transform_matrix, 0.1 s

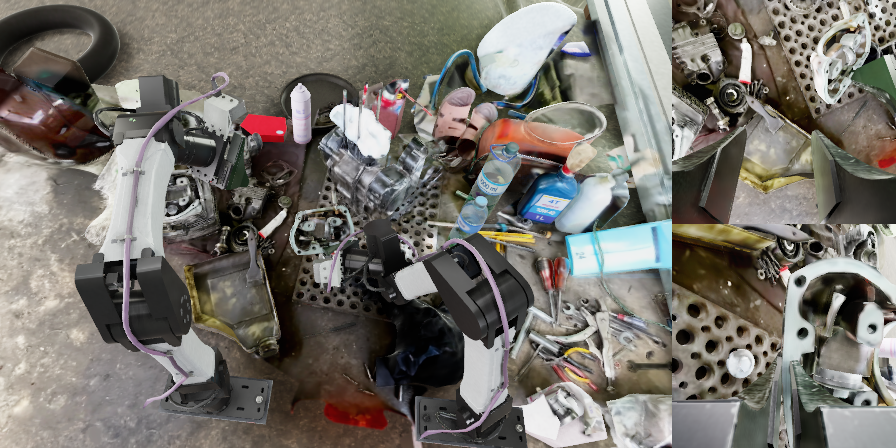R 334 70 149, 25 88 -41, 66 16 73, 6. L 373 255 364, 53 -46 -71, -52 -84 16, 54. Camera -118 21 1012, 52 3 -85, 10 -99 2
right matrix: -0.708 0.662 0.246 0.334 0.452 0.158 0.878 0.070 0.542 0.733 -0.411 0.149; gripper: 0.006
left matrix: 0.674 -0.519 0.526 0.373 -0.284 -0.839 -0.464 0.255 0.682 0.163 -0.713 0.364; gripper: 0.054

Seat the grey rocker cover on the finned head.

right matrix: -0.832 0.523 0.184 0.336 0.305 0.155 0.940 0.102 0.463 0.838 -0.289 0.192; gripper: 0.000
left matrix: 0.740 -0.542 0.398 0.340 -0.299 -0.795 -0.528 0.234 0.602 0.272 -0.750 0.349
